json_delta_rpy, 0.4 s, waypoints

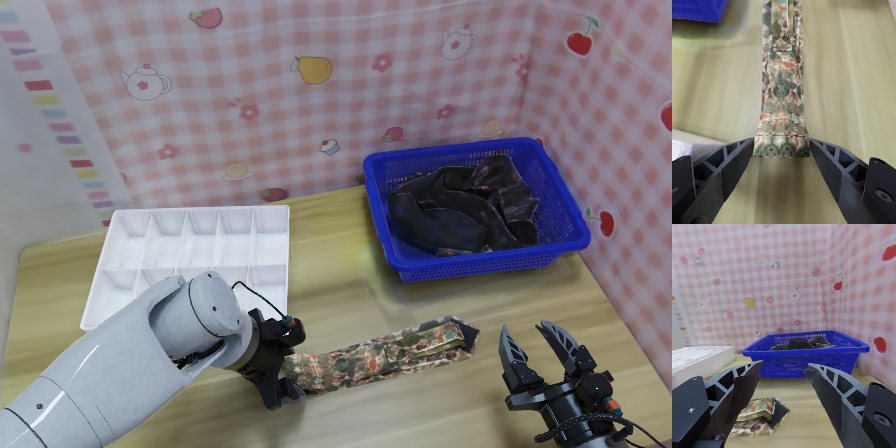R 356 -300 137, 100 0 0, 0 -99 -12, 55. L 432 18 30, -1 -44 -90, -100 1 0, 59. Camera 96 47 800, 61 -17 -78, -27 -96 0

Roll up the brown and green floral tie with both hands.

{"right": {"position": {"x": 0.0, "y": 1.0, "z": -0.2}, "rotation": {"roll": 39.9, "pitch": 0.2, "yaw": 0.2}, "grip": 0.71}, "left": {"position": {"x": -0.6, "y": -20.6, "z": 15.0}, "rotation": {"roll": 0.0, "pitch": 0.0, "yaw": 0.1}, "grip": 0.94}}
